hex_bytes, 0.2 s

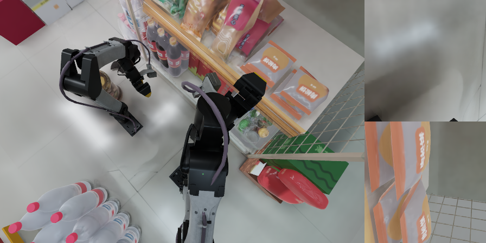R 169 371 160, 70 25 67, 16 -97 19, 93. L -189 737 323, 38 79 -49, 48 -62 -62, 94. Camera 939, 1 98 22, 100 -1 0

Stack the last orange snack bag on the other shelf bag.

8008057FA7F87FC807000800800800800800800007
